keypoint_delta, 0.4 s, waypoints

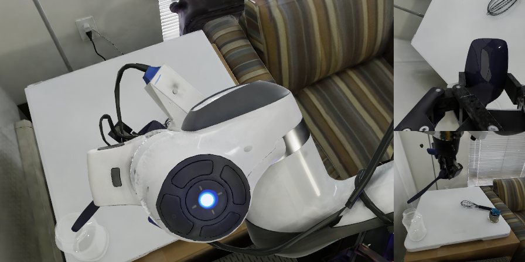R -89 533 253, -28 82 51, 75 52 -42, 53. Camera 875, 0 88 48, 100 0 0

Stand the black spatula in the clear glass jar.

R407465455498493493449446560
